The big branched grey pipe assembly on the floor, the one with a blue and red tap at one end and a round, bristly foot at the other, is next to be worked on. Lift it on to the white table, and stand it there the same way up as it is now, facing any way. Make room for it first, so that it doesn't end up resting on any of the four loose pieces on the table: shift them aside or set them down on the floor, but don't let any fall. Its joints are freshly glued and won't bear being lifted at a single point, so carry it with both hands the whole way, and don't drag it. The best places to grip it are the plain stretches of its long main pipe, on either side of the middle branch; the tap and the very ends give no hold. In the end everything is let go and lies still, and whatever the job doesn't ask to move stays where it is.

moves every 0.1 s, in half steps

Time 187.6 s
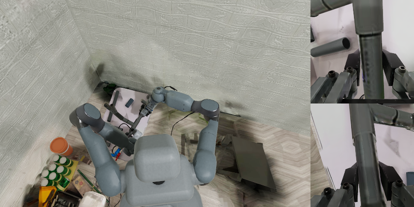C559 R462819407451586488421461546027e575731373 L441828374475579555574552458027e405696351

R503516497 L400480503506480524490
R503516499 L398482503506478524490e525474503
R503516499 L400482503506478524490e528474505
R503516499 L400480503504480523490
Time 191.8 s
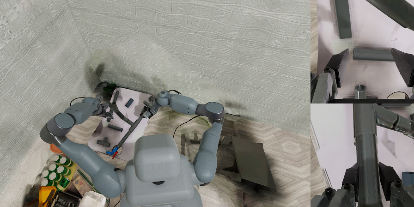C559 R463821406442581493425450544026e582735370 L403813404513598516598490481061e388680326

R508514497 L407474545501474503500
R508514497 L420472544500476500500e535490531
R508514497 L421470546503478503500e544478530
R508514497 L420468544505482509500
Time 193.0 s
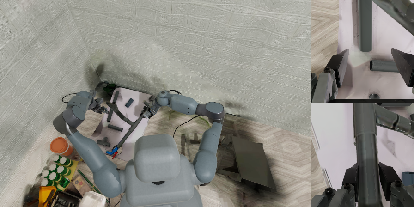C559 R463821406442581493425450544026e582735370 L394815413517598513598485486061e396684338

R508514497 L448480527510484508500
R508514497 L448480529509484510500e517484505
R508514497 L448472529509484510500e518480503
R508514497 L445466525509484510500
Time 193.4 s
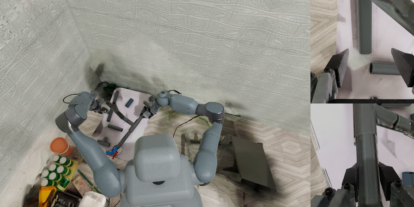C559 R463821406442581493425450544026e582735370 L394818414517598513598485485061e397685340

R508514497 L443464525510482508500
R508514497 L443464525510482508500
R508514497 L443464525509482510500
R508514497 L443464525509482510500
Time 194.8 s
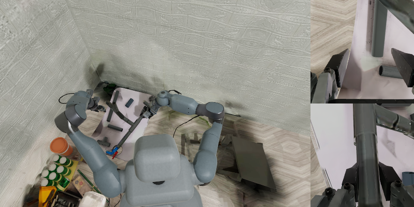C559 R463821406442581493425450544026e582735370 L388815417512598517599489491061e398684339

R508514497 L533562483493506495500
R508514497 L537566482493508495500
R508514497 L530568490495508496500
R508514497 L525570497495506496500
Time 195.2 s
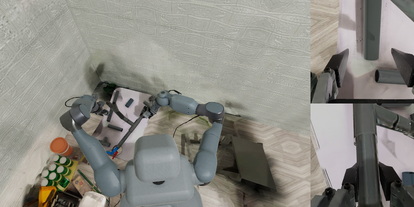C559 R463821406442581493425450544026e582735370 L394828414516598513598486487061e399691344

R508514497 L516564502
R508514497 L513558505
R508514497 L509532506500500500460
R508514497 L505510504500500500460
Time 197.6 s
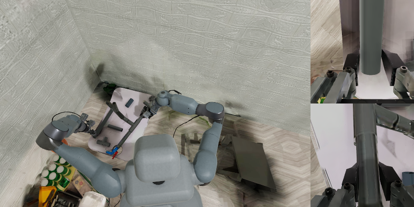C559 R463821406442581493425450544026e582735370 L374836375518598507591486461030e377691320

R508514497 L480504443e454514426
R508514497 L496500473
R508514497 L497498480
R508514497 L491502475e478512457
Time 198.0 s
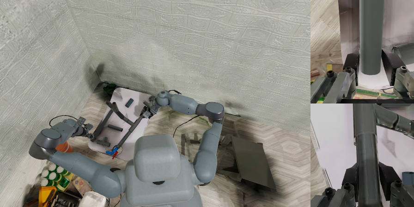C559 R463821406442581493425450544026e582735370 L371836369519598507591486461030e371693311

R508514497 L491504475e475518456
R508514497 L498502482
R508514497 L498498488
R508514497 L496502483
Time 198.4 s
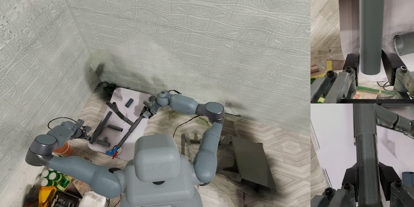C559 R463821406442581493425450544026e582735370 L370837365519598508591486461030e368695304

R508514497 L497504486e485514473
R508514497 L498502488e485518468
R508514497 L500500489
R508514497 L499500487
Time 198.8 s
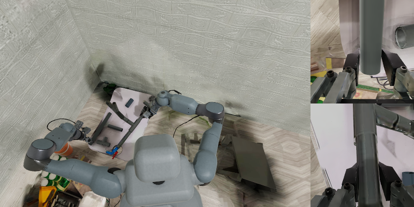C559 R463821406442581493425450544026e582735370 L369837363519598508591486461030e366697300

R508514497 L498502484
R508514497 L499504487
R508514497 L502502494e494508487
R508514497 Le496508490
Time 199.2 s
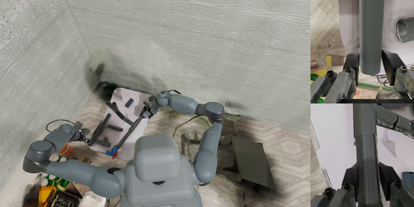C559 R463821406442581493425450544026e582735370 L368837361518598507591486461030e365697298

R508514497 L504500500
R508514497
R508514497
R508514497
R508514497
R508514497
R508514497
R508512497 L500500500500502500514
R508512497 L500500500500502500514
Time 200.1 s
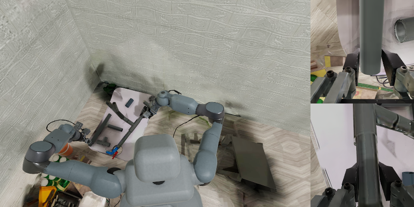C559 R463821406442581493425450544026e582734370 L369837361519598507591485461034e365697297

R504512500496502494490 L494476500500500500512
R502510501495502491490 L488452497
R500508500496500490490 L488436504e502472467
R502508501497500492490 L493438508e504474474
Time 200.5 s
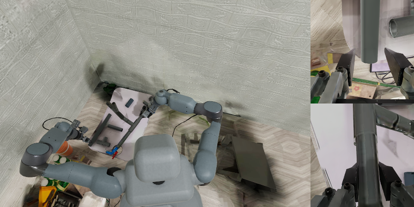C559 R462821406445583491423454545026e579734371 L367828362519598507591485461042e366693294

R504508501496500494490 L497446512
R504508501 L496460505
R504506500 L495476502
R504506500498502495490 L496482500
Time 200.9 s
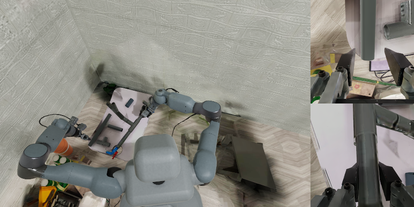C559 R462821407446584490423456546026e578734372 L367821363520598508591485461042e367690292

R503506499 L497482501
R502506501 L496480505
R504506501 L497482503
R504504501497500497490 L497484501
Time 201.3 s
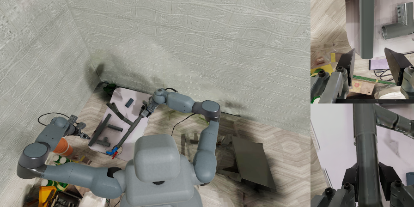C559 R462821407448585489422457546026e577733372 L367817364519598508591485461042e368688292

R502504501 L497486501
R504504501 L497488501
R501504503497500497490 L496494499
R501504503498500495490 L496498499
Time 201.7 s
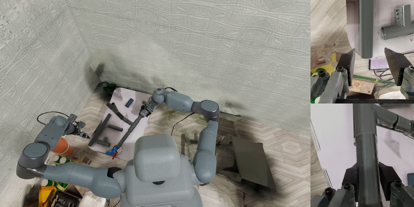C559 R461821407449585488421459546026e575733373 L367815365519598508591485461042e368687291

R501502503 L497500497
R501502503499502497490 L497500497
L497500497
hold
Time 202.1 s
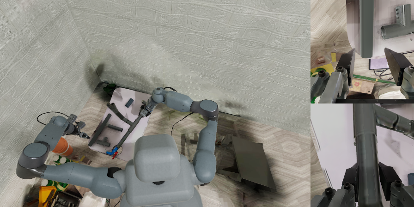C559 R461821407450586488421460546026e574733373 L367815365519598507591485461042e368687291

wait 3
R501502503499500497537
R501500503499500497537
R501500503500500500533
R501498503502500501514
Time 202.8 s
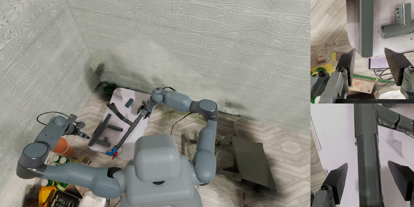C559 R461821407451586487420462547060e573733373 L367815364519598507591485461042e368686291

hold
hold
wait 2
R508482501
R517466505
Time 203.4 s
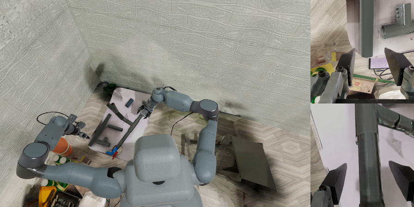C559 R463820407451586487420462546061e575731373 L367815364519598507591485461042e368686291

R529442509
R533426509
R529416507
R521414506
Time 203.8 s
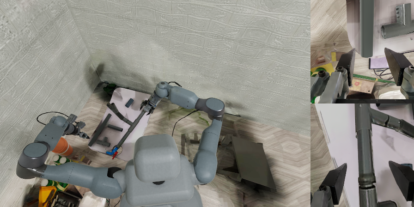C559 R469805409451586488420462547061e580725371 L367815364519598507591485461042e368686291

R514428503e517486494
R510444502e513494494
R504472500
R503492499
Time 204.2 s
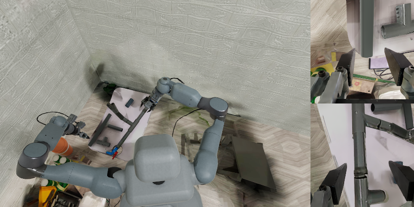C559 R471796409451586488420461546061e583723371 L367815364519598507591485461042e368686291

hold
hold
hold
hold
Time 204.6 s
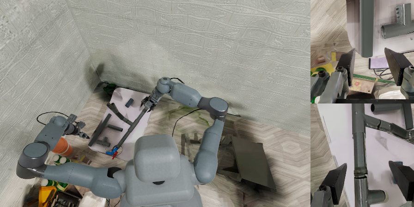C559 R471796409451586488420461546061e583723371 L367815364519598507591485461042e368686291

hold
hold
hold
hold
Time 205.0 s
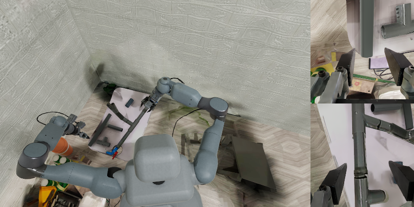C559 R471796409451586488420461547061e583723371 L367815364519598507591485461042e368686291

hold
hold
hold
hold
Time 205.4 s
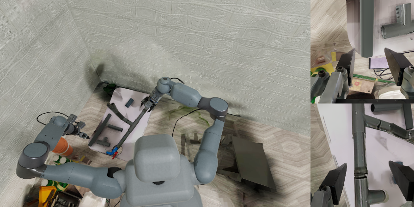C559 R471796409451586488420461547061e583723371 L367815364519598507591485461042e368686291

done
